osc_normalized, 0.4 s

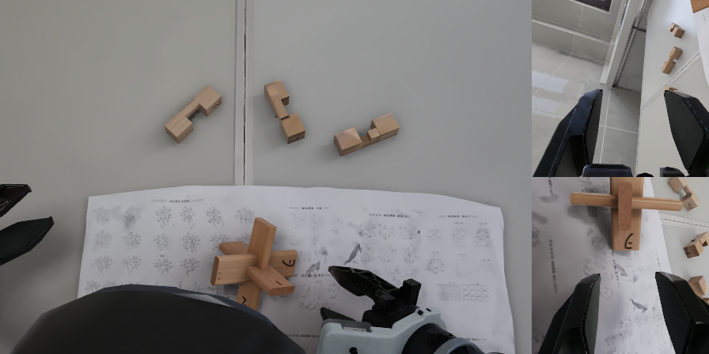R 219 -64 53, 46 67 -58, 81 -5 58, 37. L 230 201 139, 60 -80 -1, -23 -16 -96, 45. Camera 72 -23 737, 34 5 -94, 16 -99 0

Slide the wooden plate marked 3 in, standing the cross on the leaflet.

[-0.086, -0.185, 0.173, 0.007, -0.001, 0.002, 0.12, 0.000, 0.000, 0.000, 0.000, 0.000, 0.000, -0.12]
